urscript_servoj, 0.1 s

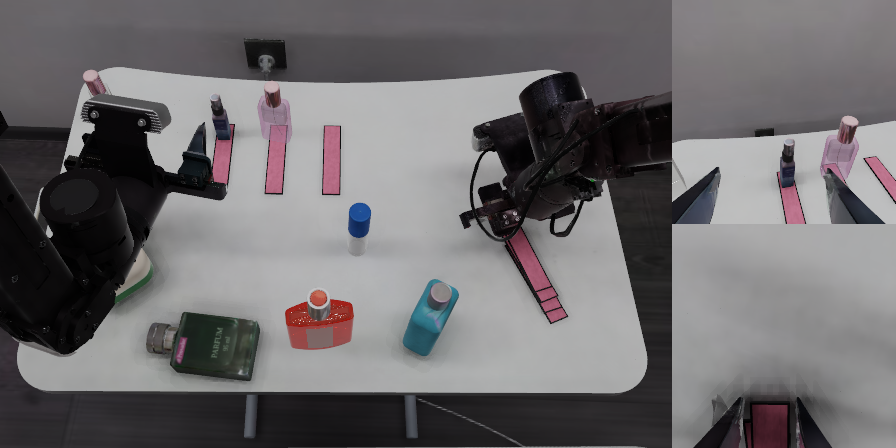R joints 12 113 54 -15 -1 -7, 352 -227 15, 23 8 -97, 32 -95 -1, 32. L joints -22 117 23 87 -10 -1, 398 171 136, 96 -21 -17, -21 -98 1, 65. Camera -5 -5 691, 45 -1 -89, 0 -100 1
servoj([0.2149, 1.9772, 0.9455, -0.2694, -0.0255, -0.1251]) # right
rq_move(163) # right
servoj([-0.3835, 2.0446, 0.3960, 1.5199, -0.1792, -0.0159]) # left
rq_move(67) # left

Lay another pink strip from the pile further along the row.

servoj([0.2168, 1.9792, 0.9503, -0.2623, -0.0240, -0.1239]) # right
rq_move(208) # right
rq_move(65) # left
